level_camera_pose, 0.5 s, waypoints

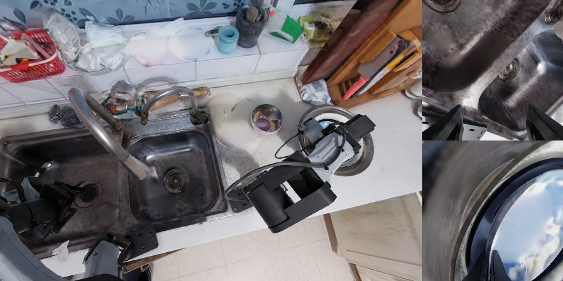R 428 646 233, 37 89 26, 76 -45 47, 6. L -321 591 46, 19 93 31, 45 -36 82, 59. Camera 907, 7 93 36, 100 -7 0
R607661308537589526576455547006 L420648262519593531545464582059

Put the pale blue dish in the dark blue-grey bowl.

R605662309500600508584496553030 L420648262519593531545464582060
